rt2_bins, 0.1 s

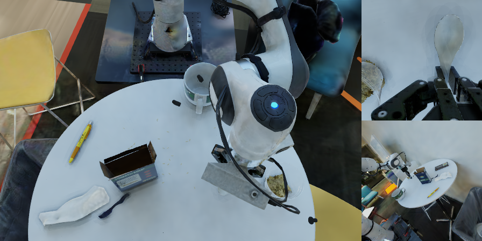R 621 179 49, 1 0 -100, -47 -88 -1, 13. Camera 814 39 725, -45 0 -89, 0 100 0

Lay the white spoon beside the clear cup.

0 132 128 125 128 128 142 254
